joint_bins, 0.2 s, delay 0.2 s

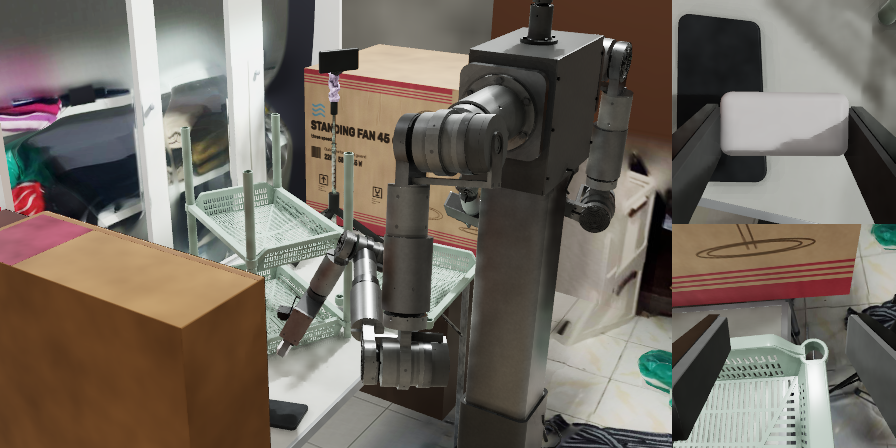R joints 92 -87 -102 -102 -46 98 94, 295 -479 166, 18 -73 -66, -98 -6 -20, 45. L joints -82 -74 145 -119 22 89 -71, 392 306 151, 46 6 -89, 25 -96 7, 43. Camera -547 1565 1097, 50 -77 -39, -84 -54 0

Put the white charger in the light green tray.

128 128 128 128 128 128 128 144 128 128 129 127 128 128 128 120
